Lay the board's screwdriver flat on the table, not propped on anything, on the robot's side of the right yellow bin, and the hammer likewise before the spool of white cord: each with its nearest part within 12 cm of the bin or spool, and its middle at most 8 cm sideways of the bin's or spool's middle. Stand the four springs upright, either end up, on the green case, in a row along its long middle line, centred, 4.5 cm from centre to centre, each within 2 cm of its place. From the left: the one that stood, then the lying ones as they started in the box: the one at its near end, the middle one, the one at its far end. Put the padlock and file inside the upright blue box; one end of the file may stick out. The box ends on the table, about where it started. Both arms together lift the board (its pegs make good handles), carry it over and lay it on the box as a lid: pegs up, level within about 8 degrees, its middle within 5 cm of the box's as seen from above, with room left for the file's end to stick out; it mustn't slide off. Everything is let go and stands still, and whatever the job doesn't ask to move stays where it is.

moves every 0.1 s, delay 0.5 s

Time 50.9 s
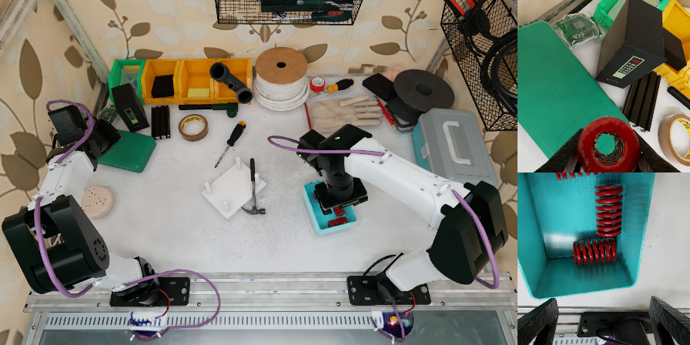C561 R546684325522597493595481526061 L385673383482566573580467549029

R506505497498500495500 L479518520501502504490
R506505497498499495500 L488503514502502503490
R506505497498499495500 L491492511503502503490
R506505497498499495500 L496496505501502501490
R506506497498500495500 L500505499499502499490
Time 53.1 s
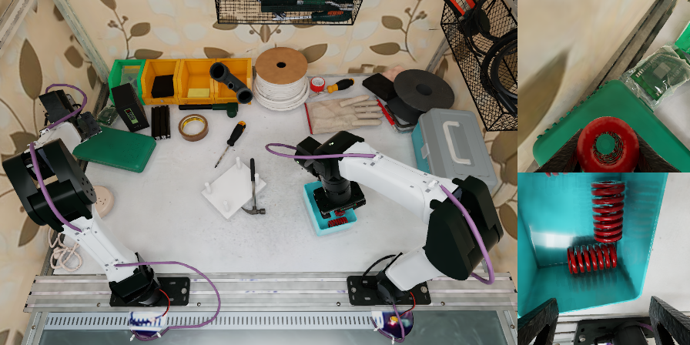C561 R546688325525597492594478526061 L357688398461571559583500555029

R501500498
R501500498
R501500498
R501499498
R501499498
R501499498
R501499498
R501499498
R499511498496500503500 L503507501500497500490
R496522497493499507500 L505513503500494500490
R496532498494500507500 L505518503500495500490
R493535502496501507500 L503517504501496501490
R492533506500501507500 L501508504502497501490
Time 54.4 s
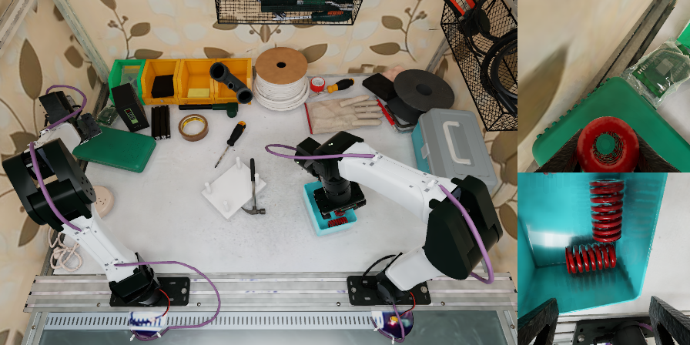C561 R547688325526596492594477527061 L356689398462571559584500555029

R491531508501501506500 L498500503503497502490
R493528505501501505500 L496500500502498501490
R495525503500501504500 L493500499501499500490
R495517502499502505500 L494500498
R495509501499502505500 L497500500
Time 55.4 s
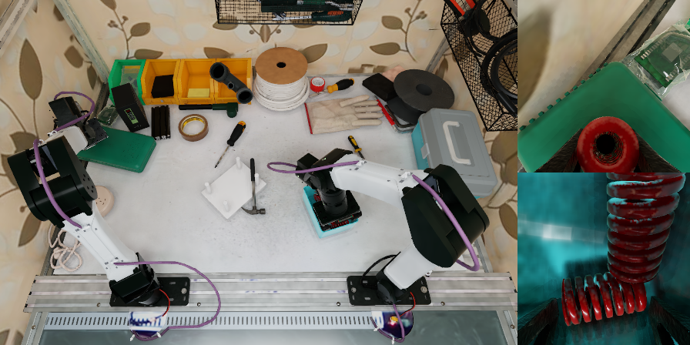C561 R548704322526595485593480530060 L358695397461573556583500556029

R488498503500502513500 L496500499
R488498503500503514500 L497500500
R488497504501503514500
R488497504501503514500
R488496504501502513500
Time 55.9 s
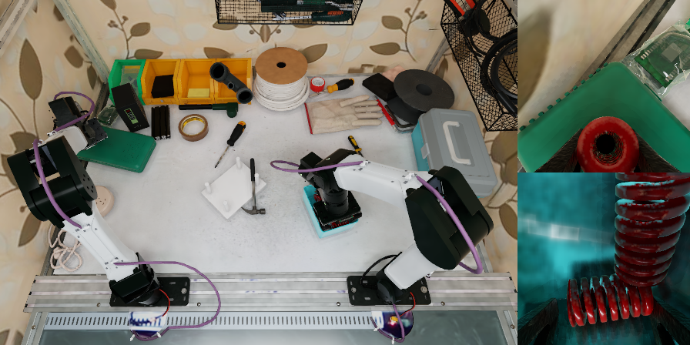C561 R547705322520597484595485529061 L358695397462573557583500556029

R489496505501502513500
R490496505501502512500
R492496505502502510500
R493497506503502508500
R495500504502502504500
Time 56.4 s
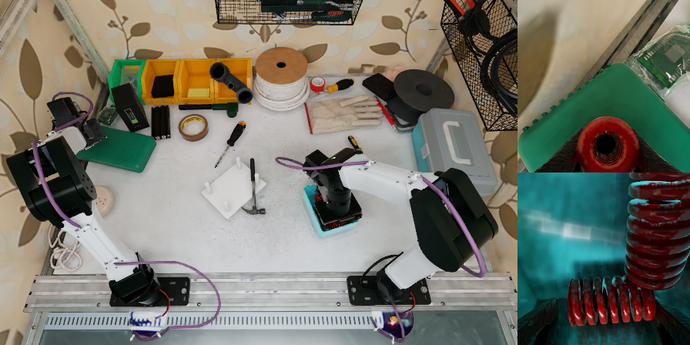C561 R546705321512598481596494528061 L357695397461573557582500557029

R496504503501502501500
R496503503
R496503503
R496503504501502502500
R496502504501502502500
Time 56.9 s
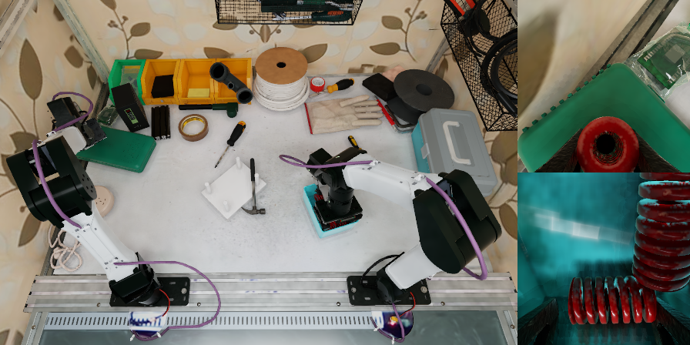C561 R545705321506598480596499527061 L357695397461573557582500557029

R496502504501502502500
R496502504501502502500
R496502504501502502500
R496502504501502502500
R496502504501502502500
R497502504501502502500
R497501503
R497501502
R497501502
R497501502
R497501502
R497501502
R497501502
R497501502
R497501502
R498501502
R498501502
R498501502501500501492 L501500500500500501519
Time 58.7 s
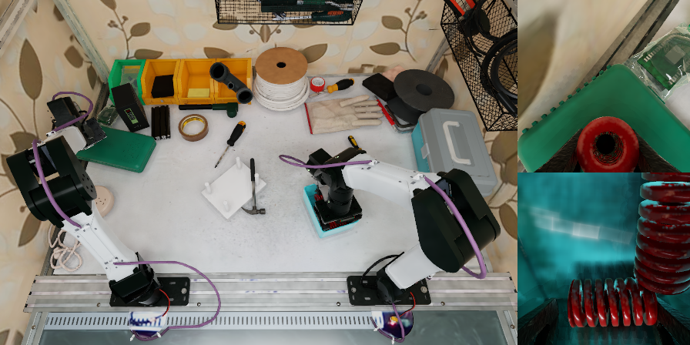C561 R545706321507598480596499527061 L357695397461573557582500557029

R498501502501500501492 L500500500500500501519
R498501501501500501484 L501500500500500500516
R500499499500500500484 L501499501
R501498497499499500484 L502499502
R502498497499499500484 L501498503
R502498497499499500492 L501497503
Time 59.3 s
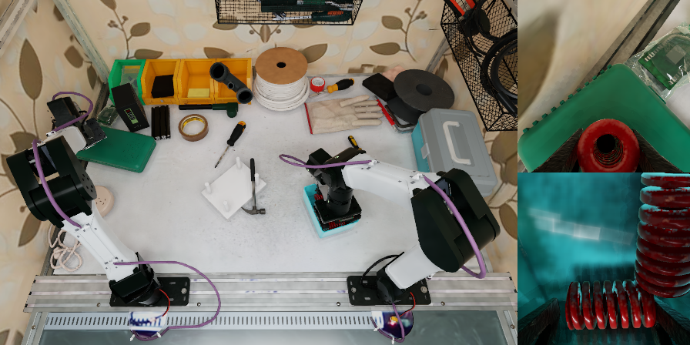C561 R544706322506598481597499525056 L357696397461573556582500557039

R501498497499499500492 L501497503
R503483495499499500492 L511485491500501500500
R505467493 L521472479499501499500
R508450492497499499490 L535453467501503499500
R510434493496498499490 L545432460505505500500
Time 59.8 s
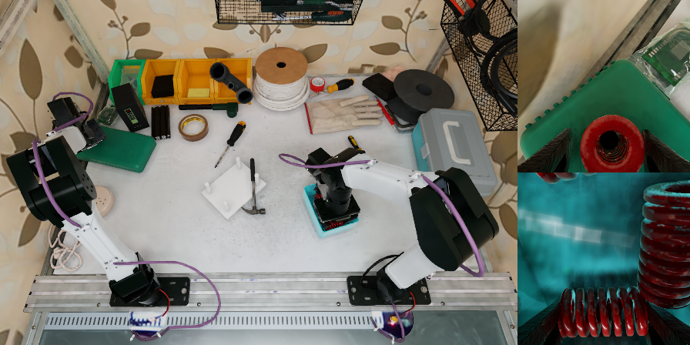C561 R544707323505598482597499525050 L357696396461574555582501557047

R505417490495497502490 L564427468514516503500
R503407484493496505490 L578436476521526505500
R480415495489493520490 L592463475521533504500
R460428510486490534490 L597480476519537503500
R446448529487489545490 L598484476520538502500
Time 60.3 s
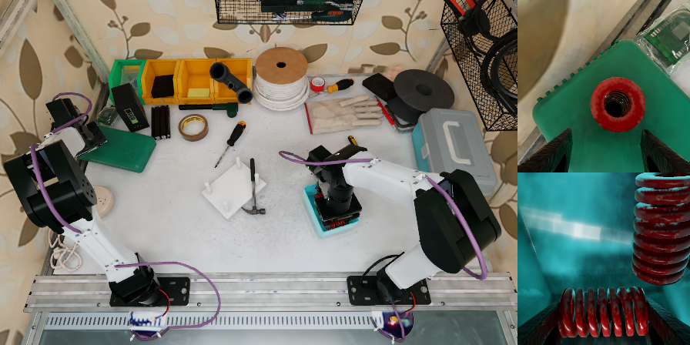C561 R544701322506598481597499525050 L361692390462576552582502557047

R437465542490487551490 L597481475520538502500
R436469545495487554490 L596479474522537501500
R435463548501487556490 L595478473522536500500
R437458550507489556490 L594480473521535497500
R440457550510491556490 L593481472520534495500
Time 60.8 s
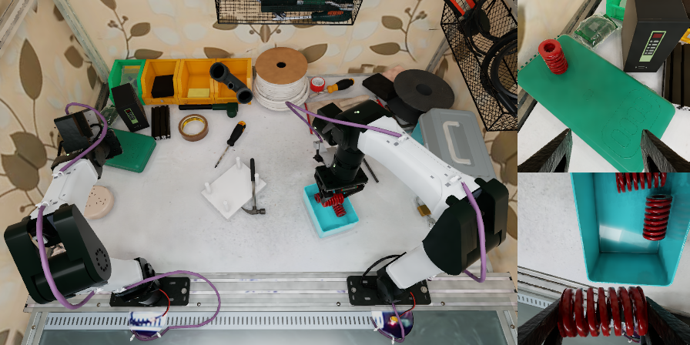C561 R536674330487597478595519526050 L389675375476565572594497533047

R443466538510492548490 L591480473521532495500
R445472528509493540490 L588479472522530494500
R457479508507495527490 L589481473520530493500
R468482493504497516490 L589483474519530492500
R479481485502497510490 L590481473519530490500
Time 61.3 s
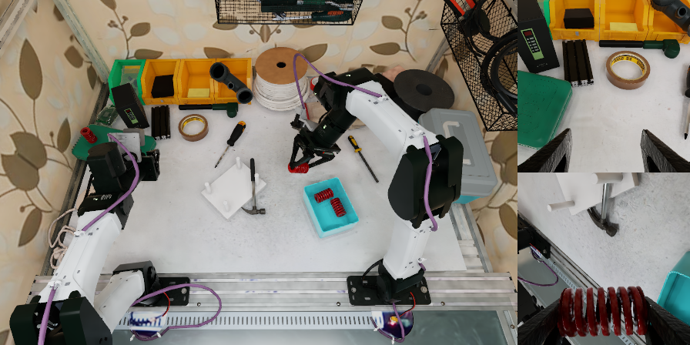C561 R516669350442575468568566530050 L424671363511548587599495491047

R489479485501498508490 L590477471520530489500
R496483493503498505490 L582474484519525489500
R500492498503499501490 L575468497518519489500
R500491497503499501490 L553474509514511490500
R500491497503499501490 L538472515511505491500
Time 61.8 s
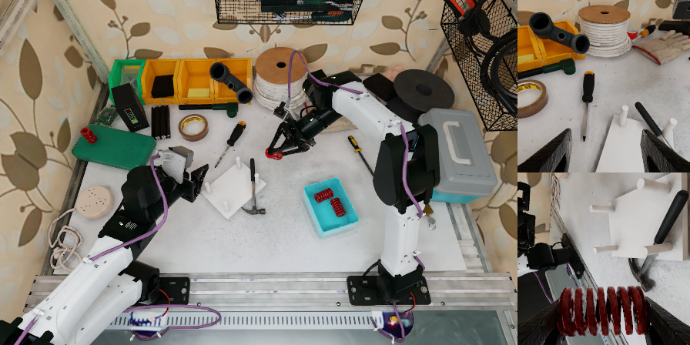C561 R503671358423556468546582534050 L460667352551530581585497448047

R499490497503499502490 L522467510511503491500
R499489496502498503490 L512472504509502492500
R499489496502498503490 L504485497506503495500
R499488496502498503490 L499498494503503498500
R499488496502498503490 L499499494503503498500
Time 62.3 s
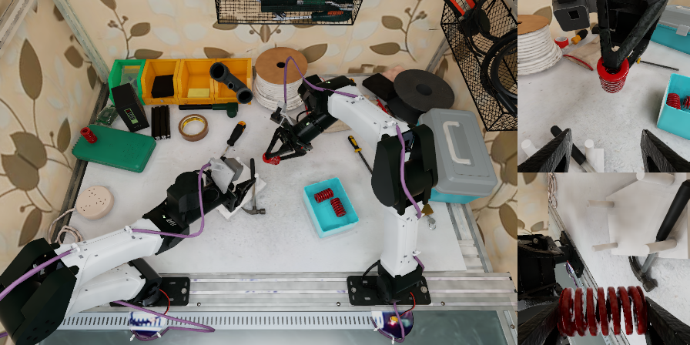C561 R502673357424557467547582533050 L488672347572526565567498426047

R499488496502498503490 L499499494503503498500
R499488496502498503490 L500498493503504498500
R499488496502498503490 L500497494503503498500
R499488496502498503490 L500496494503504498500
R498489497502499503490 L500496494503503498500
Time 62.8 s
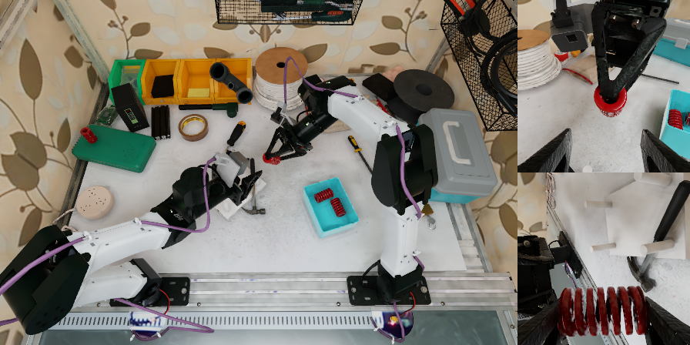C561 R502673357425557467547582533050 L491669350572521566567499426047

R498489498502499503490 L500496494503503498500
R498489498502499503490 L501496494503503498500
R498489498502499503490 L501496494503503498500
R498489498502499503490 L501496494503503498500
R498489498502500503490 L501496494503503498500
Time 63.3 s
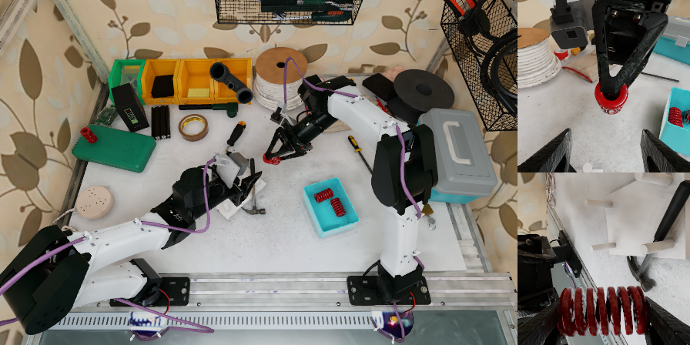C561 R502673357425557467547582534050 L491669350572522565567499426047

R498489498502500503490 L501496494503503498500
R498489498502500503490 L501496494503503498500
R498489497 L501495495503503498500
R498489497 L501494496503502498500
R498489497 L501493497503502498500
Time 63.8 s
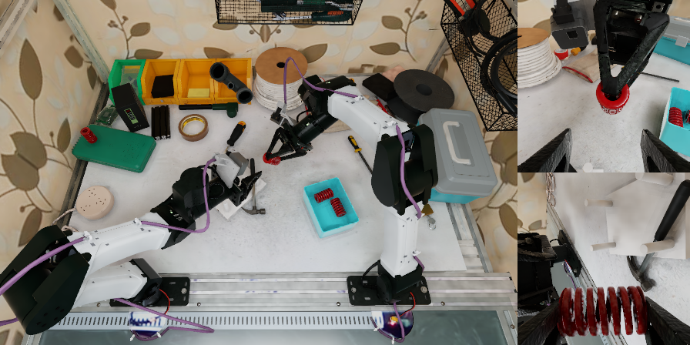C561 R502673357425557467547582535050 L491669350572522565567499426047

R498489497 L501494498502502498500
R498489497 L501494498
R498489497 L501494498
R498489497 L500495499
R498490497 L500495499
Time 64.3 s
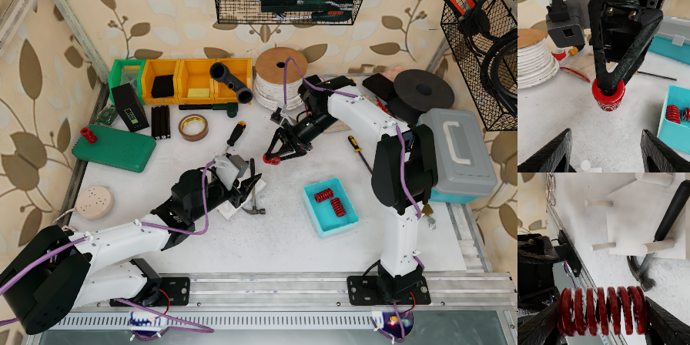C561 R502673357425557467547582535050 L491670349574521564566500425047

R498492498 L500495499
R498496498 L499495500
L499495500
L499495500
L499495500
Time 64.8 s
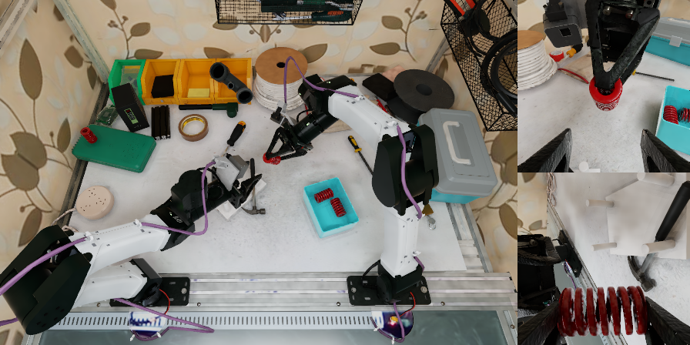C561 R502672357424557467546581535050 L491670348574520564565500424047

L500495499
L500495500
L499495500
L499496500
L499496500
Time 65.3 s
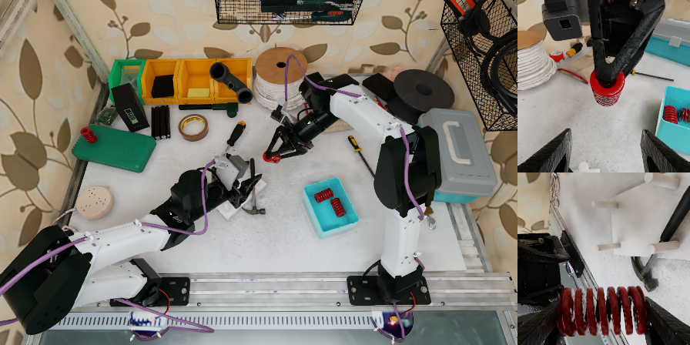C561 R502670357424556468545581536050 L491670348575520563565500424047

L500496500
L500496499
L500496499
L500496499
L500496500
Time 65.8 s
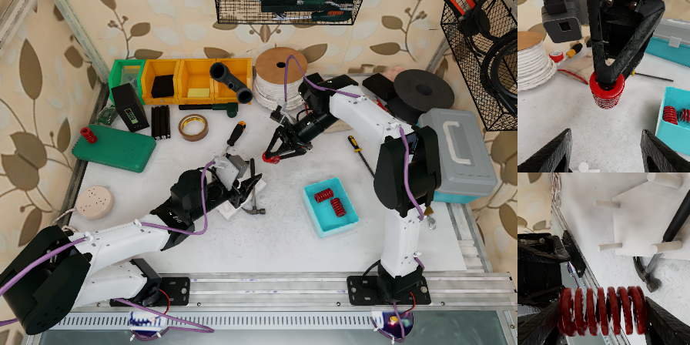C561 R501670356423556468545582536050 L491669348575520563565500424047

L500497499
L500497500
L500497500
L500498500
L500498499
L512487509503499498500
L525477519506498496500
L533479526505498496500
L537482530505498496500
L530488526503498497500
L524494522502498498500
L517493514
L511492509
L503500504500499500500
L497507502498500501500
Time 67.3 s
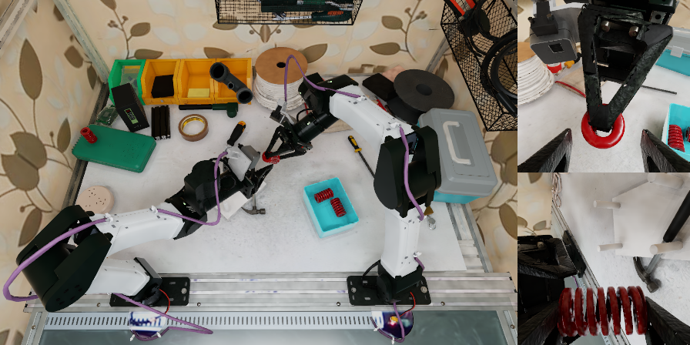C561 R501670356423556468544582536050 L500667355575517564565501424047

L497508502
L498508501
L499508500
L499508500
L499507500
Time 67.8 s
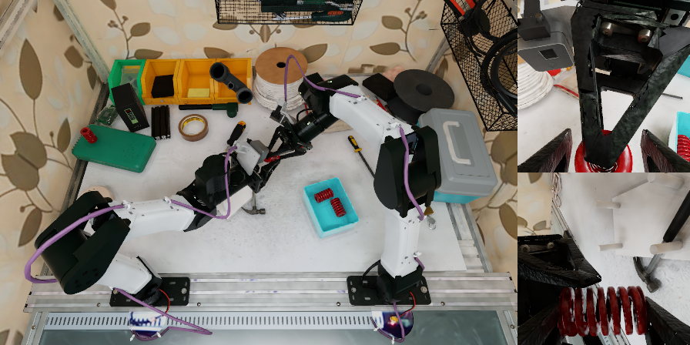C561 R501670356423556468544582536050 L503668358575517564565501424047

L499507500
L500507500
L500507500
L500507501
L500507500
L500507500
L500507500
L500507500
L500507500
L499507500499500501492
L500506500499500501492
L500504501499500501484
L500500501500500500484
L500500501500500500484
L501499501500500500484
L500499501500500500492
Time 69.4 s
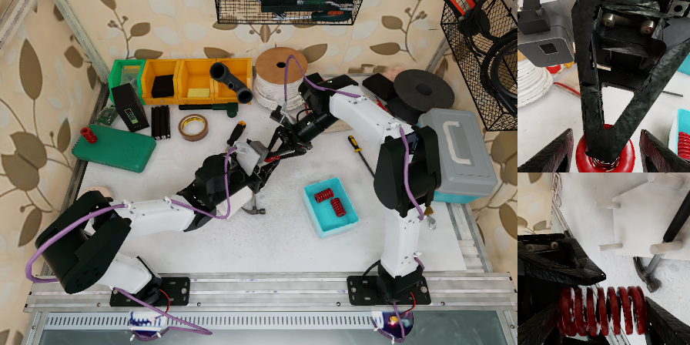C561 R501670356423556468544582536050 L503669358574519564565501424042

L501499501500500500492
L501499501500500500492
hold
hold
hold
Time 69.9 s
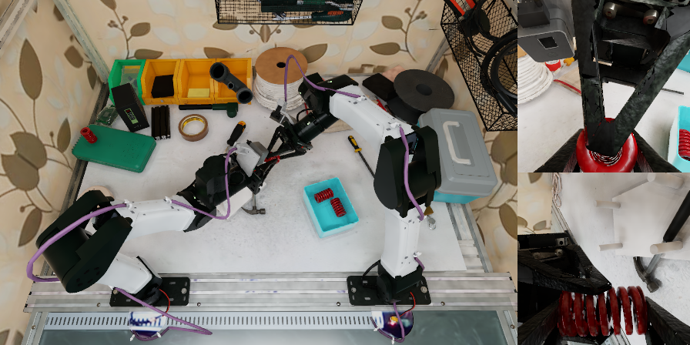C561 R501670356423556468545582536050 L503670358574519564565501424030

R500500500500500500514
R500500500500500500512
R500500500500500500510
L501498501
L501496501
L501495501
R518489503498500497500 L501495501
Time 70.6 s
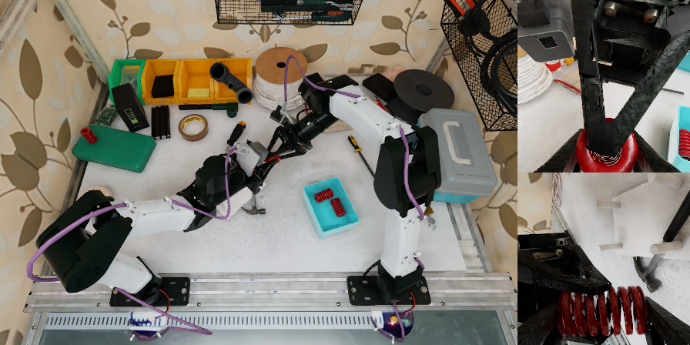C561 R501670356423556468544582536056 L503670358574519564565501424030

R536478506496501494500 L501495501
R550473504491511483500 L501495501
R558475501486521472500
R551495484479525462500 L484503496497498502490
R541506472477526457500 L470504492495496503490
R536509471479528457500 L440508499490485504490
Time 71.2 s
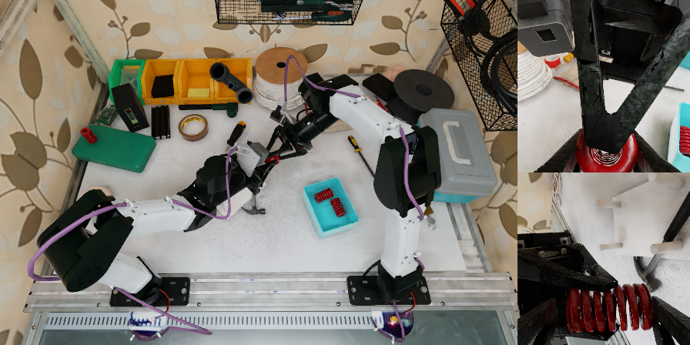C561 R502669356424556467545582536061 L503671358574520564565501424030

R536512473481530457500 L419510507487475504490
R538514479484534458500 L409511514485470504490
R540513485488536458500 L407516517483468505490
R539513489493539460500 L410510518484469504490
R537511494499541462500 L413502520486470503490
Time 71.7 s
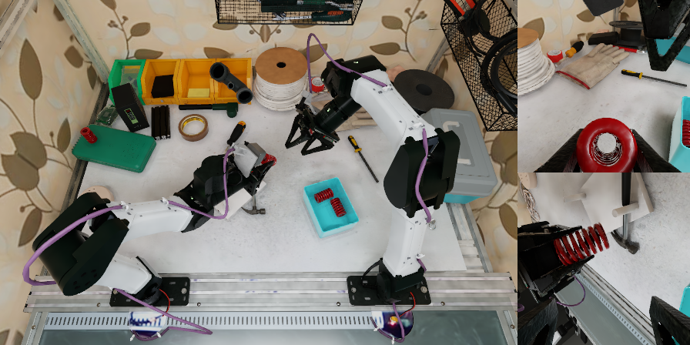C561 R517664356435571472571569510061 L498672358572524565567500426030

R538511494502543464500 L414505520486470503490
R538509495505544465500 L415505522486470502490
R539509496508546466500 L415505521486470501490
R539508496511547467500 L414507520486469501490
R540509495514548469500 L414506519486469501490
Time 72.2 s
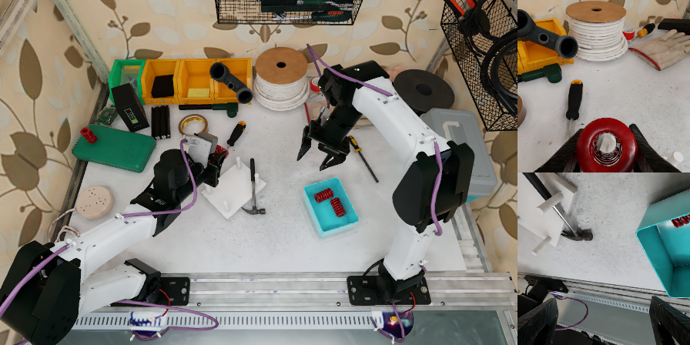C561 R526667348460589476590532470061 L465672365544536582589495455030

R541507496517548471500 L414504518487469500490
R539508497520547474500 L414502517487468500490
R536510499522545475500 L413502517487468499490
R528521501519536479500 L414502516487468499490
R522531504516528483500 L413502516488468499490
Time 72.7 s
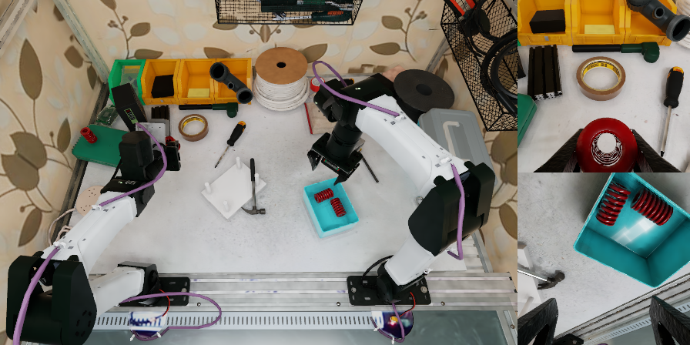C561 R536671341486598488572502431061 L430674374508552585600495494030

R517535506510517487500 L416504519490470499490
R514534507506509489500 L419506523493473500490
R511519509505504491500 L436513530498483501490
R510510508504502492500 L452519534503492502490
R510505508503501491500 L471520526504498502490
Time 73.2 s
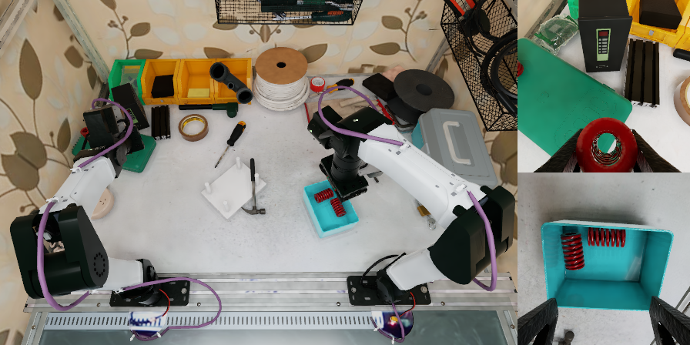C561 R544677334510599503535499406061 L397676383476566572594497534030

R511505507502501491500 L481514521505500502490
R512505506501501490500 L489500515505500502490
R512505506502501491500 L492490512506500502490
R512503506502501491500 L496494506504500502490
R512502506502501491500 L499502500501500501490
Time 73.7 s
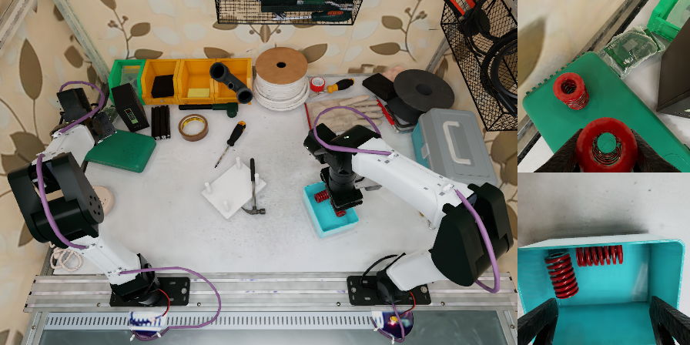C561 R546686334514599504526500403061 L370684393460572557583501556030

R512502505502501491500 L499503499
R512502505502501491500 L500504498
R512502505502501491500 L499504498
R512502505502501491500 L500504498
R512502505502501491500 L500504498
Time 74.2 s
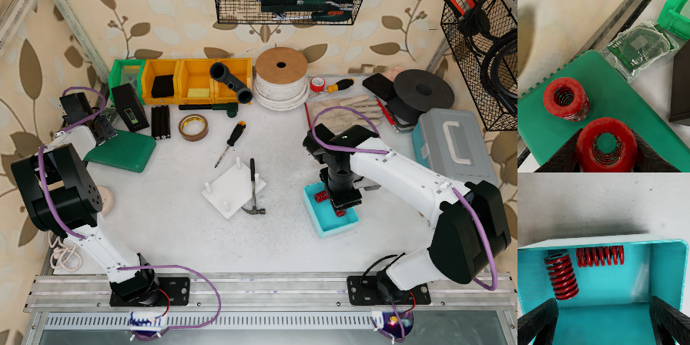C561 R546687334515599503526499403061 L368689395460572557582500557030

R511502505502501492500 L499504498
R509500504502500493500 L499504498
R507499502502500495500 L500504498
R505499501501500497500 L500504498
R504499500 L499504498
R504499500 L499504498
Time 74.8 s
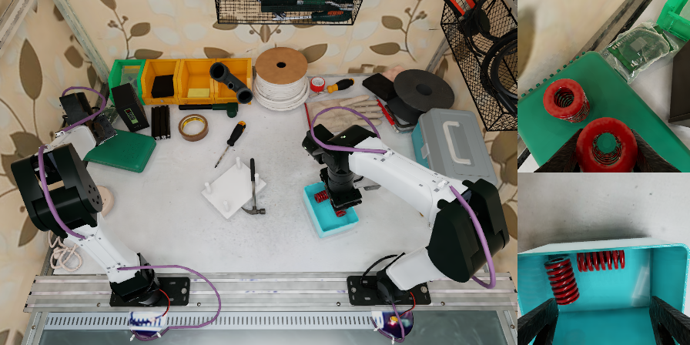C561 R547688334518598503525499403061 L368689395460572557582500557030

R504499500 L500504498
R504499500 L499504498
R504499500 L500504498
R504499500 L500504498
R504499500 L499504498
R503499500 L499504498
R503499499 L500504498
R502499499 L499504498
L499504498
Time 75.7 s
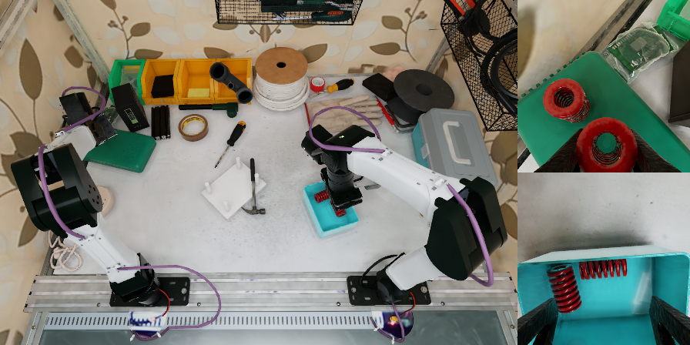C561 R548688335521598504525499403061 L368689395460572557582500557030

L500504498
R500509503502495500500 L499509498
R498518508504490501500 L498515498
R498528507504491501500 L498519498500500500490
R496531509504493502500 L499522498
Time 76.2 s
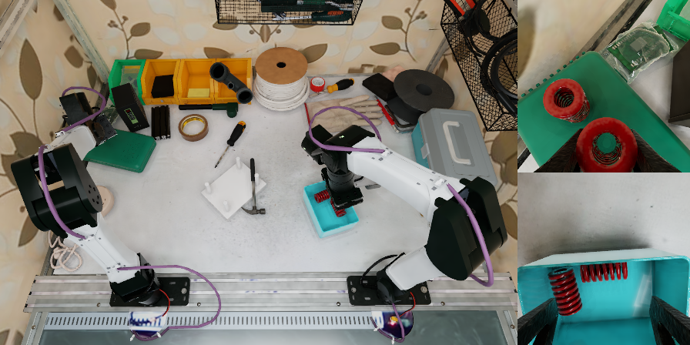C561 R548688335522597505525499403061 L368689395460572557582500557030

R494529510504496503500 L499516497499500499490
R494529510504497503500 L499510498
R495527508503498502500 L499504499
R497524506502498502500 L498503499
R497515506 L499503499
R498513503500499501500 L498503499
R499511502 L499503499
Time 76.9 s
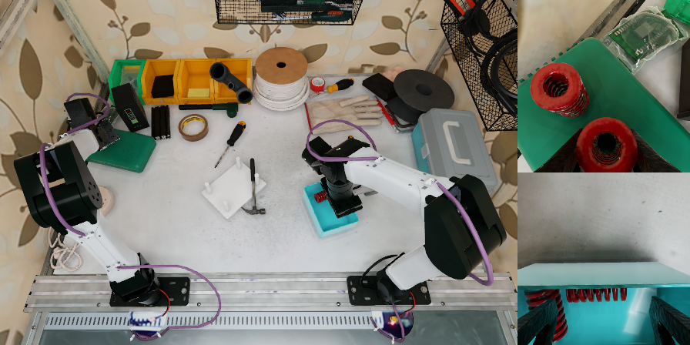C561 R550698334523597506530498405061 L368694394461573556582500557030

R501511502500501502500 L499503499
R501509501 L499503499
R500507501 L499503499
R498504502 L499503499
R496503502 L499503499
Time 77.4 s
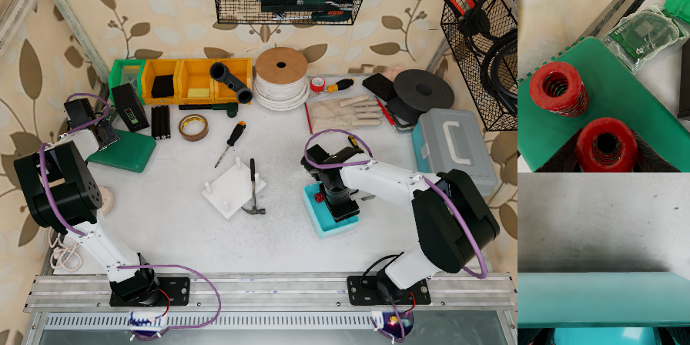C561 R550704334524597506531498405061 L368694394461573556582500557030

R496503501 L499503498
R497503502 L499502499
R497503502
R497503502
R497503502
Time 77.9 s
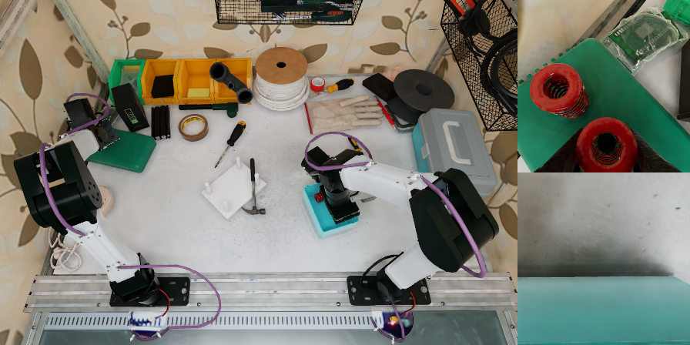C561 R550706334524597506531498405061 L368695395461573557582500557030

R497503502 L501502499
R497503502 L501502499
R497503502
R497503502
R497503501
R497502501
R497502500
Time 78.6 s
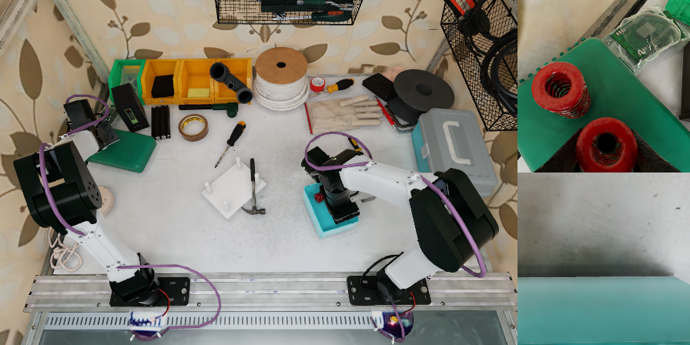C561 R550706334524597506531498405061 L367695394461573557582500557030

R498502500
R498502500
R498502501
R498502500
R498502501
R497502501
R498502500
R497502500500500501492 L500500500500500500519
R498502501500501501492 L500500500500500500519
R498502501500501501484 L500500500500500500516
R499502501500501501484
R498501501500501501484
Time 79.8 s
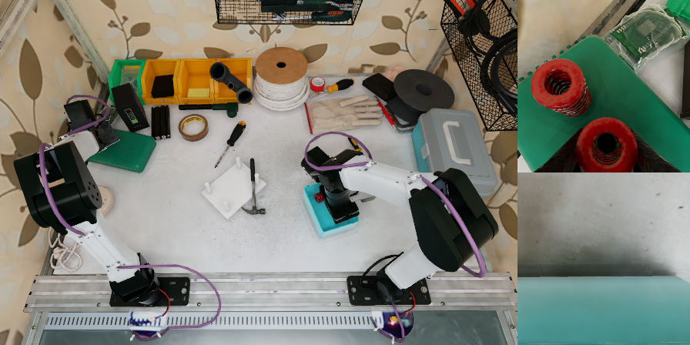C561 R550706334524597506531498405061 L368695394461573557582500557030

R498501501500501501484 L501501499
R498501501500501501492
R498501501500501501492
R500486499500501501492 L510490487497499499500
R501471496 L520479474495499499500
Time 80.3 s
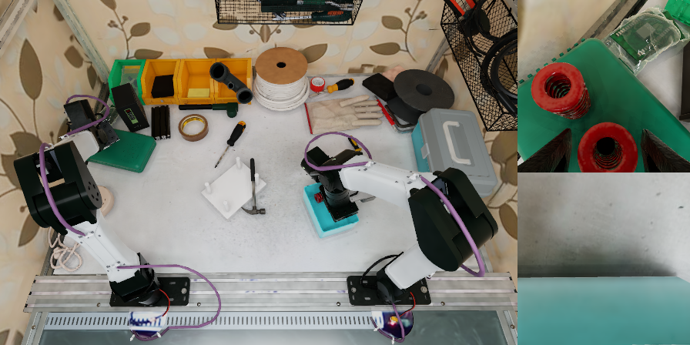C561 R550707334524597506531498405050 L367695394461572557582500557047

R501455491498501500490 L530462462496499499500
R500441488497501500490 L535442455500500500500
R498424487497498502490 L551433465510511502500
R498414483495495503490 L565438472517521502500
R487425490489482511490 L580461472517530502500
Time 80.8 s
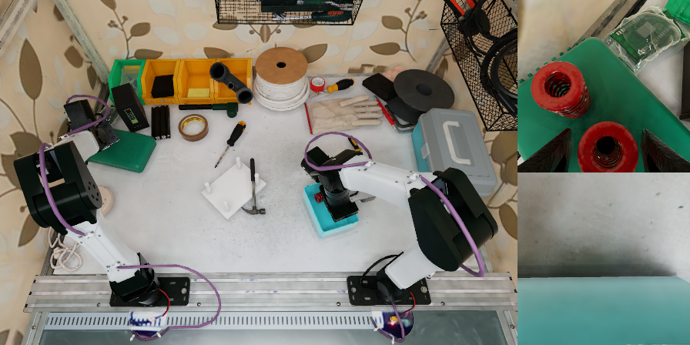C561 R550706334524597505531497405050 L368695393461573556582500557047

R477440496483471519490 L588475474517535501500
R471463500481462524490 L588481475517536501500
R467479504481458526490 L588481474518535501500
R465488506484456528490 L586478475519535500500
R462487507488455530490 L586478474519534500500
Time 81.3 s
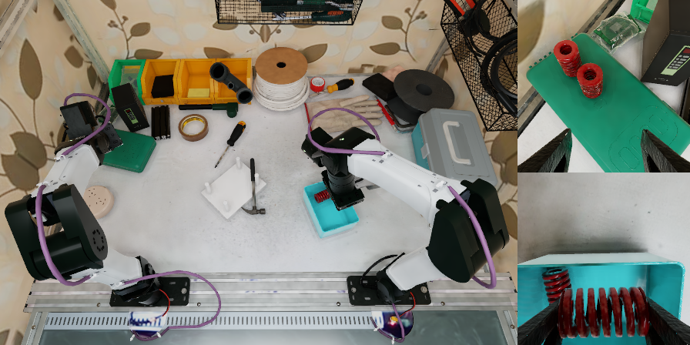C561 R549688334523597505530498405050 L381678381464569563586499551047

R461483510493456533490 L585477474519534499500
R461481511496457535490 L585477473520533498500
R461480512500458537490 L584476473520533496500
R460480512503459539490 L584475472521532495500
R458479516509460541490 L584477474520532494500
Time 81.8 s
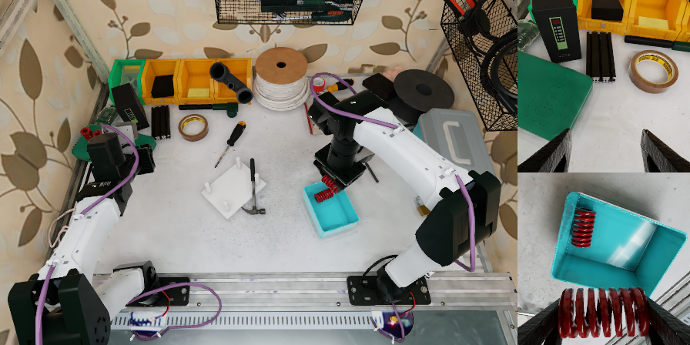C561 R539673339497600491565495424050 L417672367499554584600494506047

R456477521514461543490 L584480474519532494500
R456475524518463545490 L583479474519531493500
R456473526521465546490 L583475473519531492500
R457472525523467547490 L575471489518523491500
R458470523525469547490 L565467505516515491500
